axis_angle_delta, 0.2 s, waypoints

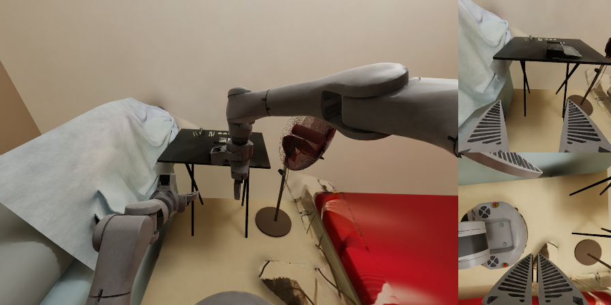R 420 -7 92, 1 0 -100, 99 -14 1, 7. L 441 216 83, 84 0 -54, 0 -100 0, 119. Base. Camera -116 26 598, 86 0 -50, 0 -100 0

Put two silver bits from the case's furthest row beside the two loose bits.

right position: -0.1 0.0 0.0; gripper: 0.8
left position: 0.0 0.0 0.0; rotation: -0.43 -0.78 -0.46 0.1
base: 0.7 0.1 0.0
